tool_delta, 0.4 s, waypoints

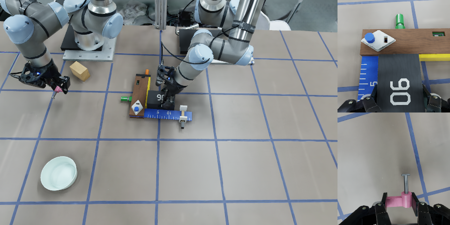R -422 726 526, 0 100 0, -97 0 24, 45. L 3 764 513, -42 91 2, 5 0 100, 71. Camera 803, 4 86 51, 100 -5 0

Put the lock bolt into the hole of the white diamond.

R588391501498498557460 L500500500500500500460
